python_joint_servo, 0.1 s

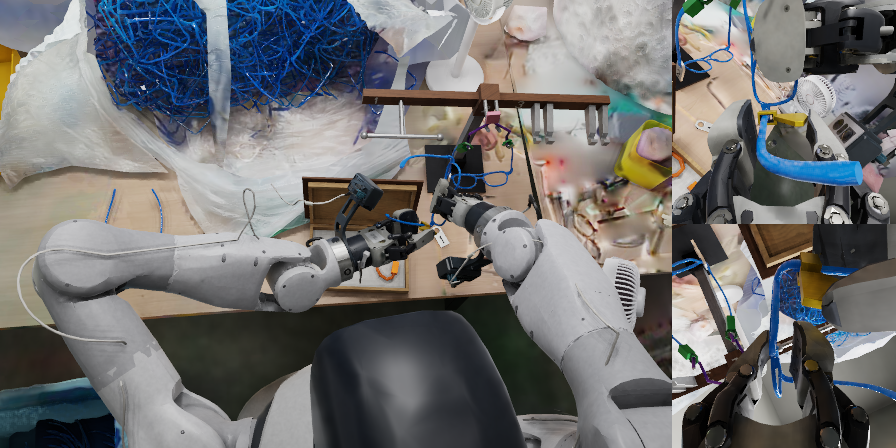R joints -90 95 95 -131 -67 16 -9, 422 -125 259, 64 37 -67, -7 90 43, 17. L joints -16 -54 34 -127 -43 -1 30, 363 -91 245, 41 -90 -12, -66 -39 65, 42. Camera 45 54 1144, 34 0 -94, 2 -100 0
right.servo_j([-1.574, 1.664, 1.660, -2.294, -1.172, 0.284, -0.165])
right.gripper.move(0.017)
left.servo_j([-0.281, -0.938, 0.588, -2.216, -0.751, -0.014, 0.524])
left.gripper.move(0.042)

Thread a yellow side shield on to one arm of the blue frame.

right.gripper.move(0.000)
left.servo_j([-0.274, -0.948, 0.586, -2.205, -0.751, -0.022, 0.521])
left.gripper.move(0.000)
